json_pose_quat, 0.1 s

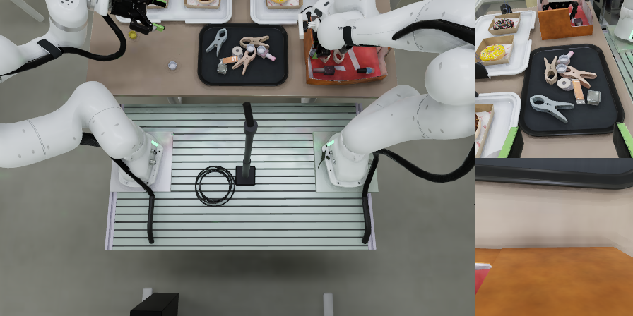R 344 -276 30, -1 14 -99, 100 3 0, 41. L 352 251 216, -2 -90 -44, -100 2 0, 88. Camera -315 8 1108, 22 1 -98, 1 -100 -1
{"right": {"position": [0.344, -0.276, 0.030], "rotation": [0.053, -0.694, -0.717, -0.049], "gripper": 0.041}, "left": {"position": [0.352, 0.251, 0.216], "rotation": [0.377, 0.595, -0.606, 0.371], "gripper": 0.088}}

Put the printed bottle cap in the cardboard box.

{"right": {"position": [0.343, -0.277, 0.050], "rotation": [0.053, -0.694, -0.716, -0.049], "gripper": 0.042}}
